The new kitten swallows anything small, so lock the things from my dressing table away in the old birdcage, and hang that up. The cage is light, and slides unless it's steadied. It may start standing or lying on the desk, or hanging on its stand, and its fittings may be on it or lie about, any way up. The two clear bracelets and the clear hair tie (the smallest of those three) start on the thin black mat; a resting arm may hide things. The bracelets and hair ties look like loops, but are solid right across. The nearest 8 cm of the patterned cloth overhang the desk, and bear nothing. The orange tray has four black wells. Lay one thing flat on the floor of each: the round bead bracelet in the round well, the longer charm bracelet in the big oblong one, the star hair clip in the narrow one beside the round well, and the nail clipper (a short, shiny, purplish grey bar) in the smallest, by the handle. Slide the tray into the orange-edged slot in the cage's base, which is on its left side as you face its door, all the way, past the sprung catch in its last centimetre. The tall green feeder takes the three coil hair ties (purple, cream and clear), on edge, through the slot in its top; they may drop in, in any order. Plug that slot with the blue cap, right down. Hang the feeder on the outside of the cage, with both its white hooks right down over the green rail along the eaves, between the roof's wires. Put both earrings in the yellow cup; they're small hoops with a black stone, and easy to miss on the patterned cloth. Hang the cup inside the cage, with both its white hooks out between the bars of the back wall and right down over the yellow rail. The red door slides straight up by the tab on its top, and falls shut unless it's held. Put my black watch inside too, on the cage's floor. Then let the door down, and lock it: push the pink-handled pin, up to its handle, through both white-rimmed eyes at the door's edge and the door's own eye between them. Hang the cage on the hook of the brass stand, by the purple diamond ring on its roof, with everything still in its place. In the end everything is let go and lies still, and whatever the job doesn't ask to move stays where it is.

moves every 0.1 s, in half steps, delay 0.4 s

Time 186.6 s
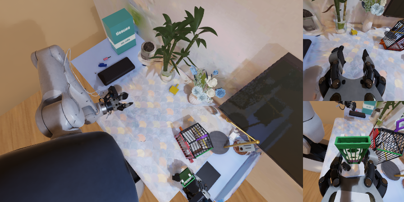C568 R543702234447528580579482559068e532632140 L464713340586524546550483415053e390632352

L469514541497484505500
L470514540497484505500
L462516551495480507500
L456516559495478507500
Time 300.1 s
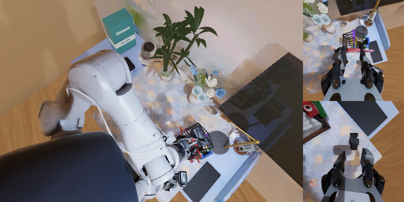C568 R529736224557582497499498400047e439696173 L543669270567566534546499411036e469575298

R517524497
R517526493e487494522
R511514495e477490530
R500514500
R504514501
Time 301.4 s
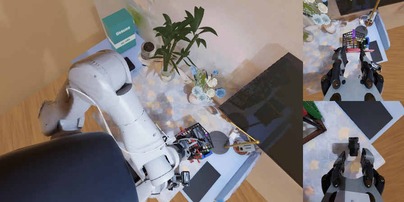C568 R534743224557582498499498400047e439696177 L543669270567566534546499411036e469575298

R500500500498500499491
R500500500498500499491
R499500502500500500491
hold
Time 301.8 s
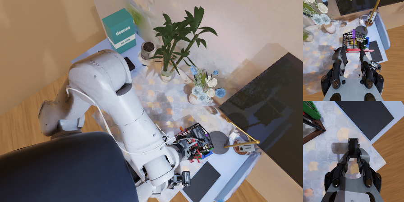C568 R534744224557582498499498400022e439696177 L543669270567566534546499411036e469575298

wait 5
R500466500501498498490
R500434503501494496490
R499450512505484486490
R497486518508474479490
R492508511506470477490
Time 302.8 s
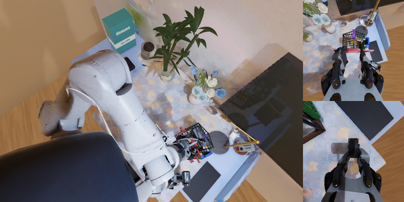C568 R534742223557582497499497400022e439696176 L543669270567566534546499411036e469575298

R492510511506470477490e486482426
R494508513506468477490e490482434
R495508511506470477490
R496510512506472477490
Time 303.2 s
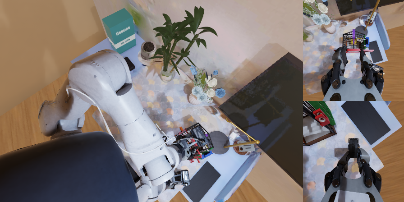C568 R535735227568573512515502401022e437694168 L543669270567566534546499411036e469575298

R497510518505470479490
R498510520505470479490
R500506524506470477490
R497508532508470479490
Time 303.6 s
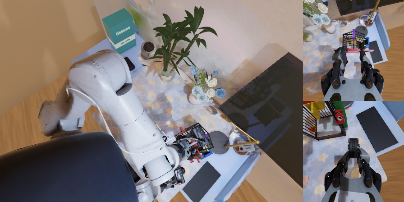C568 R535735232574560530534505406022e436691157 L543669270567566534546499411036e469575298

R498508538510470478490
R496506544509472480490
R495506543507476483490
R497504539506480487490
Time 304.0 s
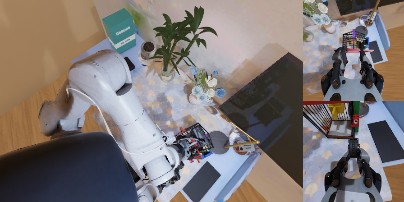C568 R535736240573543552557503418022e441690149 L543669270567566534546499411036e469575298

R498504530504486491490
R498502523503490492490
R496502519502492494490
R499502516501494496490
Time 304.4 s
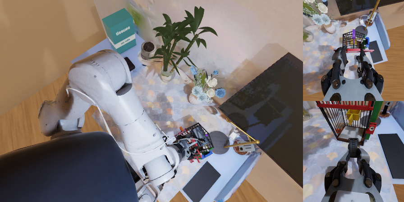C568 R535736249567530567571501429022e446692147 L543669270567566534546499411036e469575298

R498500513502494497490
R498500513503494495490
R499502512502494497490
R499502512501494496490
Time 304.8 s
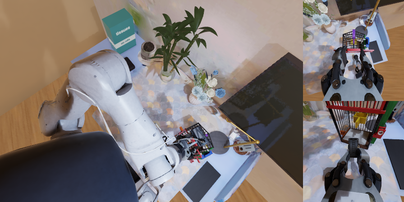C568 R534737253565527571574499433022e449693148 L543669270567566534546499411036e469575298

R501500508
R499502504
hold
hold
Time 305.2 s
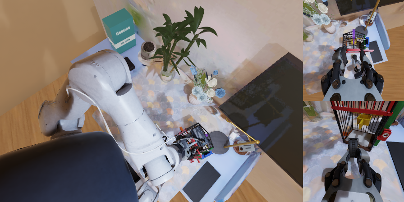C568 R534736256563524574577499436022e451694148 L543669270567566534546499411036e469575298

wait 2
R514502522500508500490
R528504544500516500490
R534500563502520501490
R536502567502522501490
R522498545503514502490
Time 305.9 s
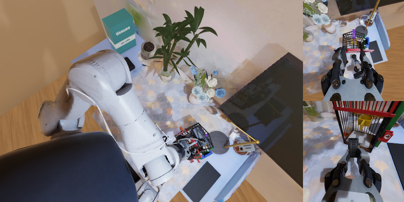C568 R535737257564523573576497435022e452696152 L543669270567566534546499411036e469575298

R518498540503512502490
R524504536500514500490
R519502543502512501490
R513500526502508501490
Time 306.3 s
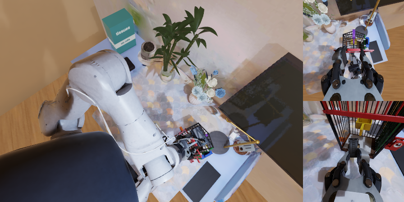C568 R541737268573523565567498426022e452699165 L543669270567566534546499411036e469575298

R512498521
R515500518500504500490
R516500516
R514500515
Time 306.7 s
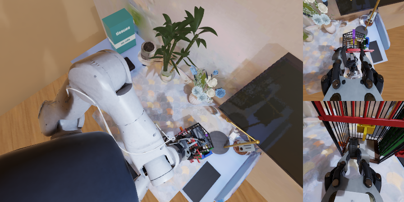C568 R544738273578523559561498420022e453701174 L543669270567566534546499411036e469575298

R510500510
R510504507
R511506505
R514506505
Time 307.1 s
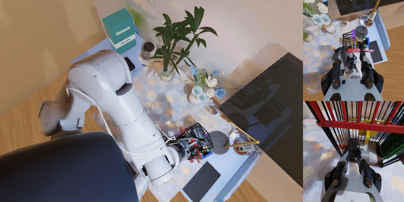C568 R547738277579523557559498419022e455701178 L543669270567566534546499411036e469575298

R513504506
R508504503
hold
R502502497500502500515
